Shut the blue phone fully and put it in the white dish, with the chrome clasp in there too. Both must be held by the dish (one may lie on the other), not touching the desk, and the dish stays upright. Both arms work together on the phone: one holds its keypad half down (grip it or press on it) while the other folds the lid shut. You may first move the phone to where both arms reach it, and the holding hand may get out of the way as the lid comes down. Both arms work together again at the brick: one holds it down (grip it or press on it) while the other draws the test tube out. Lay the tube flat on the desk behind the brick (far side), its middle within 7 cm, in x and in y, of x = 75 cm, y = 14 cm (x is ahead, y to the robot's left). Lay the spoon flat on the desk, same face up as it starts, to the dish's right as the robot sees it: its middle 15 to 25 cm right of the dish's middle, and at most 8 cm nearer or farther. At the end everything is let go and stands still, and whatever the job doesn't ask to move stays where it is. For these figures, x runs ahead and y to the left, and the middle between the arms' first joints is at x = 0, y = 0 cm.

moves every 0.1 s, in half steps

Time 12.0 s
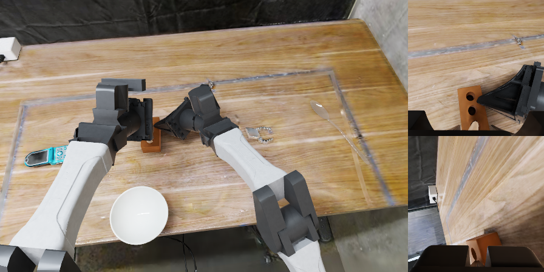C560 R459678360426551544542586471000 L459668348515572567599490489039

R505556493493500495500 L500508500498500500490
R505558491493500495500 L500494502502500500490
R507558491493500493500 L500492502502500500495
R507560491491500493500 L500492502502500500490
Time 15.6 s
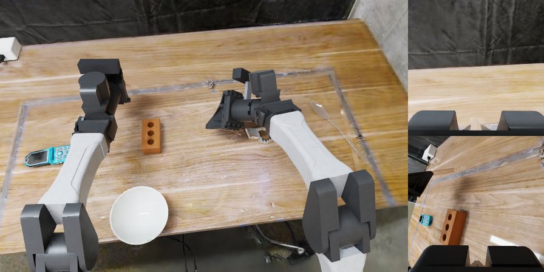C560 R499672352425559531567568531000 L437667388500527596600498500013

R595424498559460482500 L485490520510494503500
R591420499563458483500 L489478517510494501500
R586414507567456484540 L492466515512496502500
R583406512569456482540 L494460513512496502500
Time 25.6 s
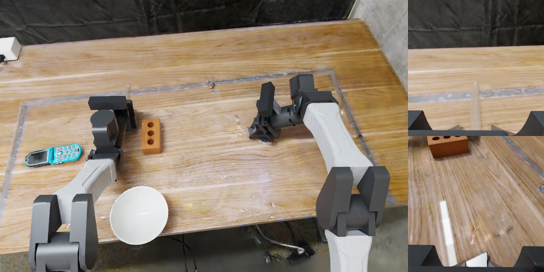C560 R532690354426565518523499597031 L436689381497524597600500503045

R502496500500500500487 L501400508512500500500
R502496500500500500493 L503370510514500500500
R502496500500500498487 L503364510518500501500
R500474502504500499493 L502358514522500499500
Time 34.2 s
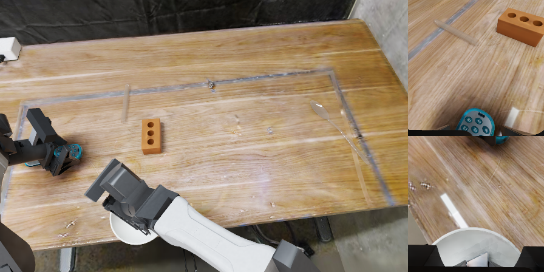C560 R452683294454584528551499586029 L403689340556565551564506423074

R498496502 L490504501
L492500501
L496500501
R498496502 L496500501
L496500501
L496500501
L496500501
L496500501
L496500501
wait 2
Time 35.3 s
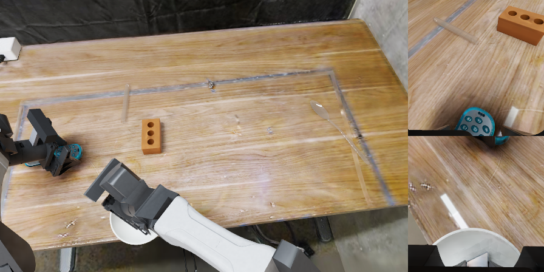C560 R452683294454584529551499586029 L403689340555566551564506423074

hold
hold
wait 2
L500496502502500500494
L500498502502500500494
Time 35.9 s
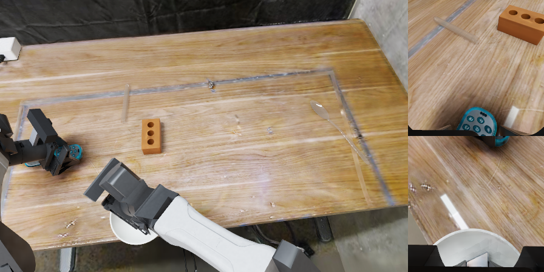C560 R452682294453584529551499586029 L403689340555566551564506423068

L500498502500500500488
L500498500500500500488
L500498500500500500488
L502500498500500500488
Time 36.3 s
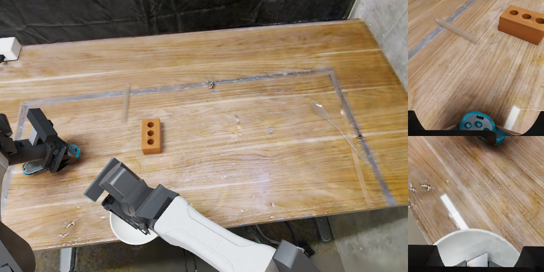C560 R452682294453584529551499586029 L402689340555566552564507423053

L504492501500500500494
L508484501502500500488
L522450503506500503494
L534416505509500505494
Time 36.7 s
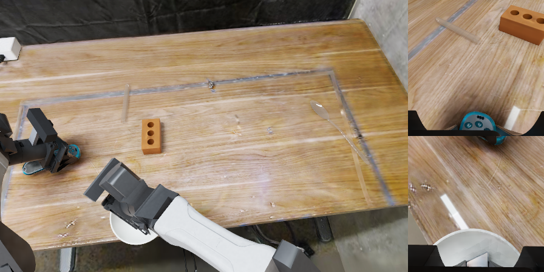C560 R452682294453584529551499586029 L402689340554566552564507424052

L555412498510500503494
L574408495512500504504
L584418490510500501500
L587436484506500499500
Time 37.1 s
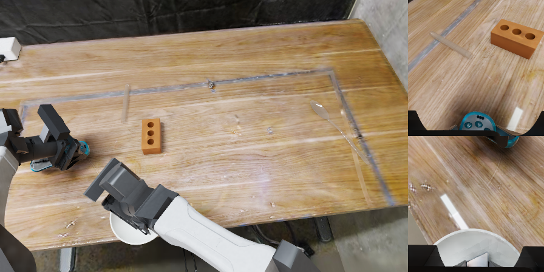C560 R452682294453584529551499586029 L412683340553566553564511424052

L586452480
L586460478
L584458478503498496500
L586454478505498497500
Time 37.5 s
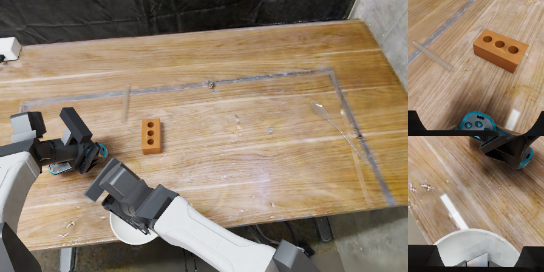C560 R452682294453584529551499586029 L425684338554566553563510423052

L580456481507498497500
L574464480507498497500
L549466483505498497500
L535470485
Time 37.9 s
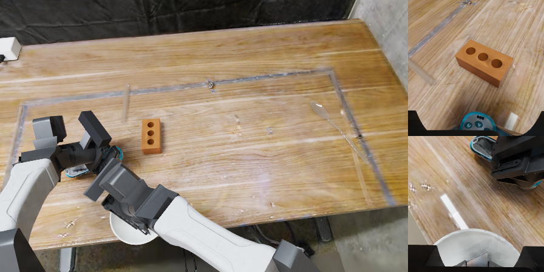C560 R452682294453584529551499586029 L435685336554566553563509423052

L526470490504496499500
L519464493508498499500
L520460491506500499500
L511468492504500499500
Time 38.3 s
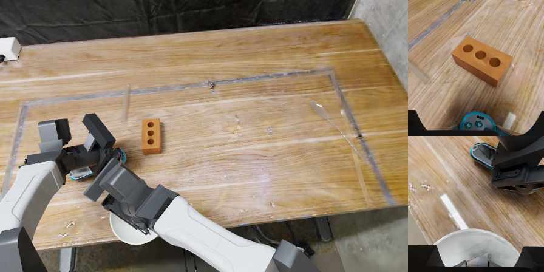C560 R452682294453584529551499586029 L436687336553566553565508424052

L507474493
L505482491504502499500
L506488489502502498500
L504492488501502496500
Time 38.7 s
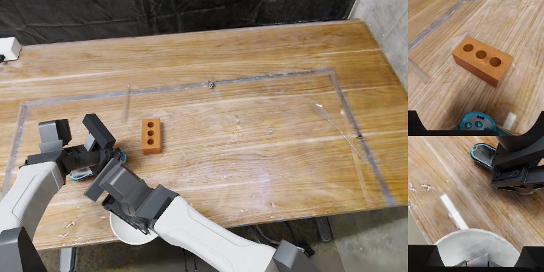C560 R452682294453584529551499586029 L436688336553566553565508424052

L504496488
L504502488499502496500
L504508486
L504510486
L504510486
L504510486
L504508486
L504508486
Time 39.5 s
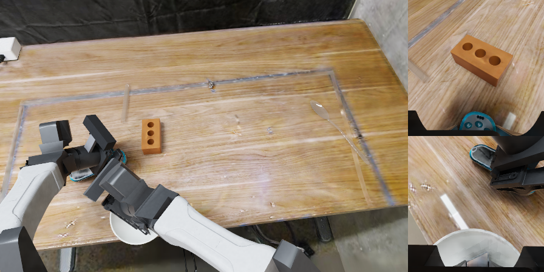C560 R452683294453584529551499586029 L436688335553566553565508424052

L504504488
L503502492
L503500492
L503500492
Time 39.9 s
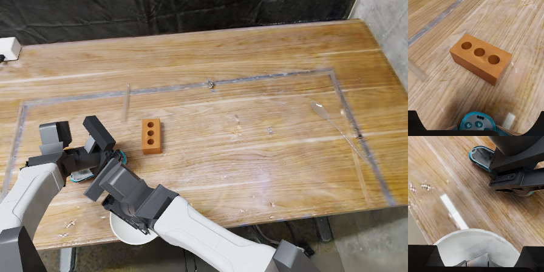C560 R452683294453584529551499586029 L437689335554566552565507424052

L503500492
L503500492
L503500492
L503500492
L503502492
L503502492
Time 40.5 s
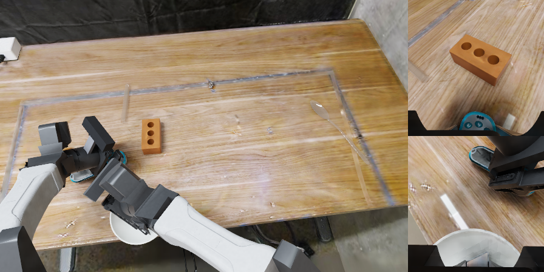C560 R452683294453584529551499586029 L437689335555565553564507424052

L503500492
L503500492
L503500492
L503500492496500499522
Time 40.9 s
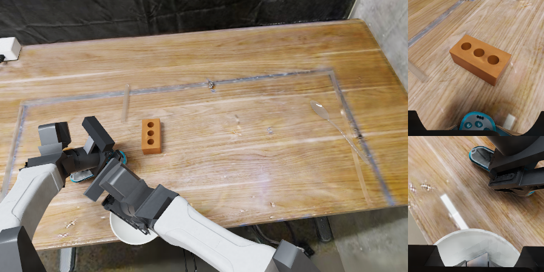C560 R452683294453584529551499586029 L437689335555565553564507424056

L503500492496500499522
L503498496498500502515
L505498497
L503474494502500502500
L499448492504500503500
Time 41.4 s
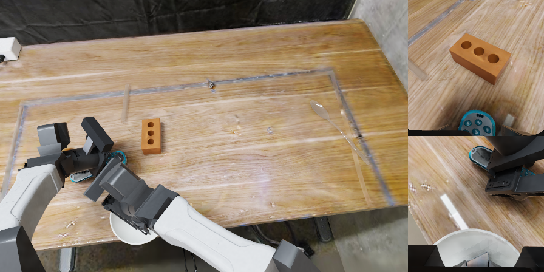C560 R452683294453584529551499586029 L436689334555565552565506424074

L489406494510500503500
L475364506519498505500
L464352511519492497500
L460354514514486490500
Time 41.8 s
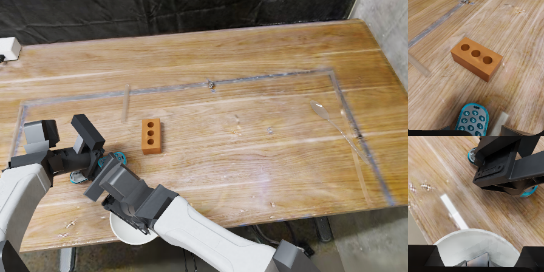C560 R452683294453584529551499586029 L433680330555566551566502425074

L464384509503480480500
L472414500492476473500
L477430495485474467500
L477434495481474467500
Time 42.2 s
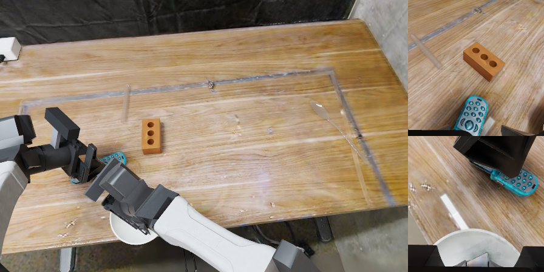C560 R452683294453584529551499586029 L428672327557563552574486435074

L476440497481474467500
L476452497479474465500
L475468494475472464500
L473474492473472462500
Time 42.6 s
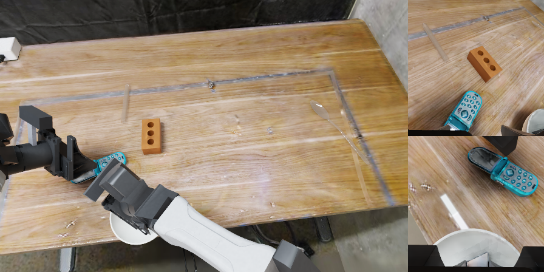C560 R452683294453584529551499586029 L424666324561560551578464449074

L473474492473472462500
L473472492473472464500
L473472492473472464500
L471474492473472464500
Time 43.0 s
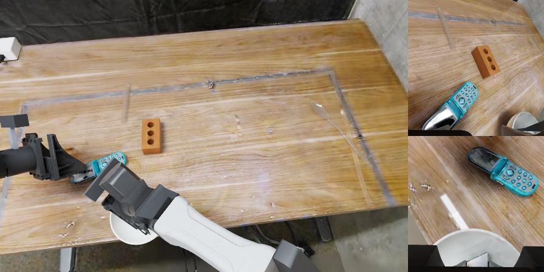C560 R452683294453584529551499586029 L419665320565557550576442469074

L469476491475472464500
L467476491475472464500
L467476489475472464500
L467474489475472466500
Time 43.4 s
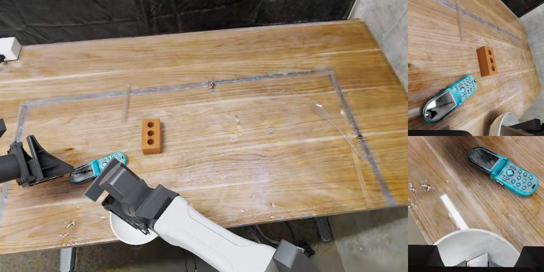C560 R452683294453584529551499586029 L414663316567553551566425491074

L465476489475472466500
L465480491477472466500
L465488491477472466500
L467494491474474468500
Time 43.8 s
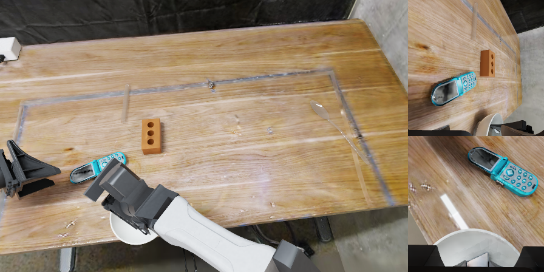C560 R452683294453584529551499586029 L408662313568549554552415510074

L478496497481480475500
L488504500486486482500
L496504499488490484500
L498512498488492486500
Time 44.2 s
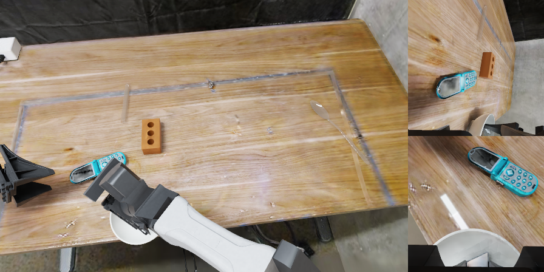C560 R452683294453584529551499586029 L406663312569547555543412521074

L497518495488492486500
L497522493488492486500
L497522493488492488500
L496516497491494491500
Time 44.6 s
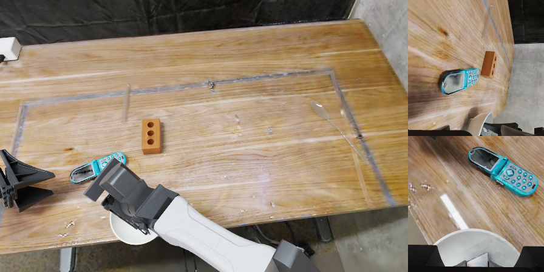C560 R452683294453584529551499586029 L406665310570546555537411527074

L496512501493494491500
L494510501493494493500
L494510501495496495500
L494510501498498498500
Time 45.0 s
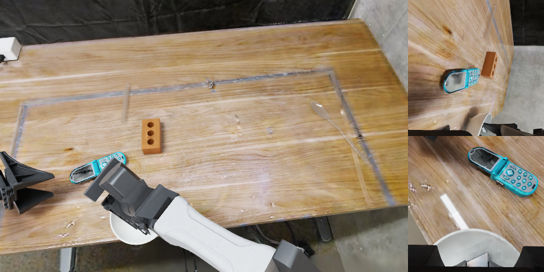C560 R452683294453584529551499586029 L405666310570545555535411529074

L495508503
L497508504
L497508504
L497508504
L497506504
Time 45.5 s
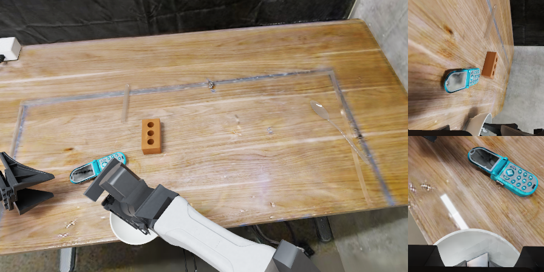C560 R452683294453584529551499586029 L405666309570545555535411529074

L497506504
L497506504
L495506503
L495506503
L495506505
L495506505
L495506505
L495504505
L495504505
L495502503
L495500505
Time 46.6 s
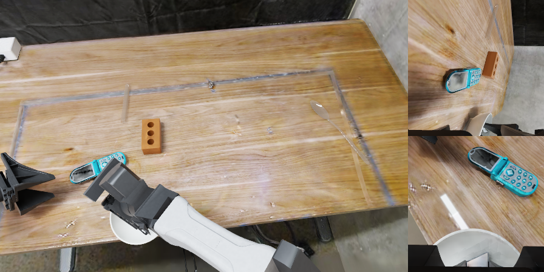C560 R452683294453584529551499586029 L405667309570545555534411530074

L495500505
R502500498500500500514 L495500505
R500500498500500500514 L495500505
R502494498500500500511 L495500505
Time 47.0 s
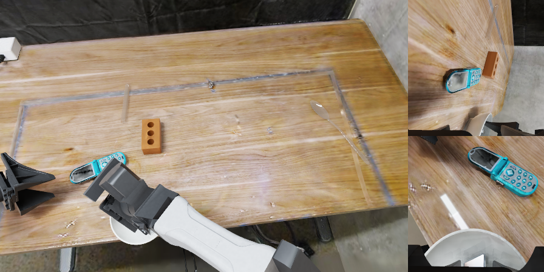C560 R452683294453584529551499586044 L405667309570545555534411530074

R505490497 L495498503
R504460499503500505500 L495496505
R504428501507500509500 L495494505
R504398503510500514500 L497494506
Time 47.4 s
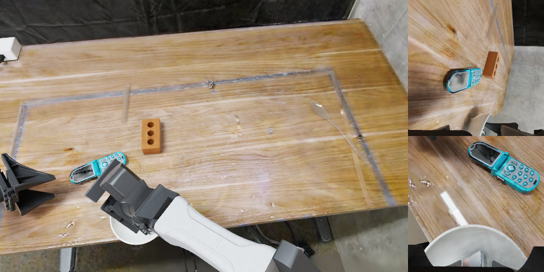C560 R453682293455585527551499586043 L405668309570545555534411530074

R499388508514500516500 L497494506
R493368519513504522500 L497494504
R496364526511508524500 L497494504
R499378524507510523500 L497494504
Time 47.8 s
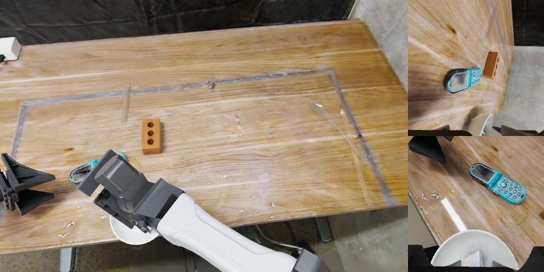C560 R451670295450581531552499585043 L405668309570545555534411530074

R495420536497520522500 L497494504
R491462545485528518500 L497494504
R482472556480534523500 L497494504
R473484563476536527500 L497494504
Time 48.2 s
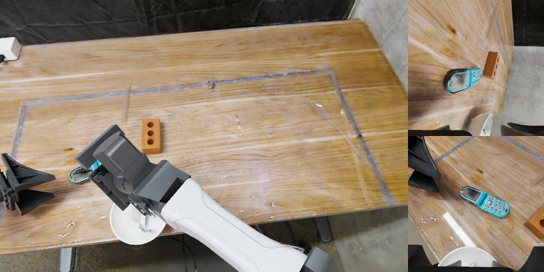C560 R448660303446576536563507578043 L405668310570545555534411530074

R468494566475538531493 L497494504
R464490569477538533493 L497494504
R473490547482526526487 L497494504
R471498548482526528487 L498488512504502503500
